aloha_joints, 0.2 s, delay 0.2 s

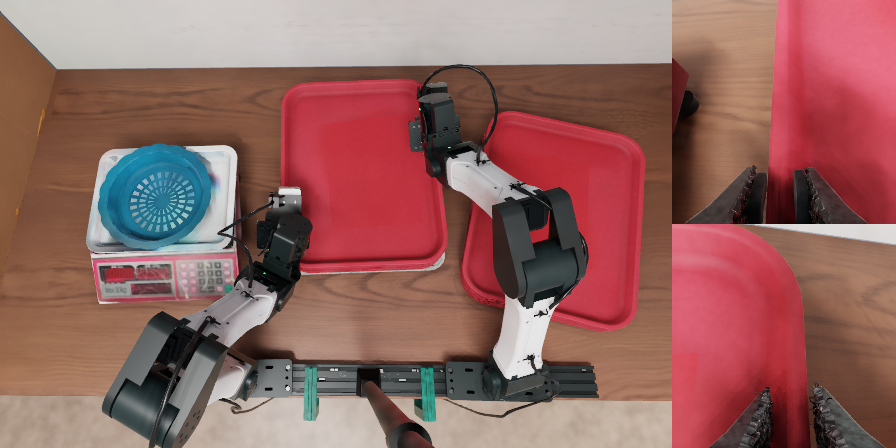R joints 16 122 79 0 17 2, 546 -145 87, 75 -9 -65, 4 -98 18, 16. L joints -28 82 22 21 -29 -9, 336 176 90, 84 13 -53, 4 -98 -18, 13. Camera 32 45 916, 31 2 -95, 1 -100 -2
[-0.485, 1.430, 0.392, 0.375, -0.505, -0.159, 0.14, 0.286, 2.123, 1.383, -0.004, 0.291, 0.028, 0.18]

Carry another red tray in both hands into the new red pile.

[-0.499, 1.223, 0.567, -0.001, -0.512, -0.164, 0.00, 0.281, 2.043, 1.488, -0.204, 0.279, 0.033, 0.00]
